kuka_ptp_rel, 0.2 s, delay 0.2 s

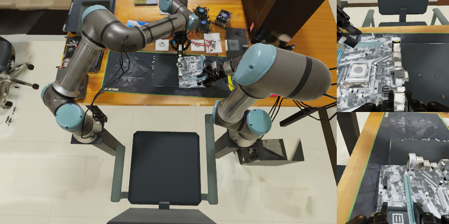R joints 71 -92 153 -133 -47 62, 303 -189 46, 1 71 -70, 100 2 4, 41. L joints 44 -34 52 -75 -122 -36, 470 -77 53, -70 -3 -71, -2 100 -2, 19. Camera -273 -15 1066, 34 0 -94, 2 -100 1

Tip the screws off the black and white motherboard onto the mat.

R: PTP_REL {A1 -0.44, A2 0.23, A3 0.30, A4 0.08, A5 -0.07, A6 -0.29}
R: GRIP(0.9)
L: PTP_REL {A1 -0.16, A2 0.66, A3 -0.74, A4 0.62, A5 -0.14, A6 0.07}
L: GRIP(0.4)
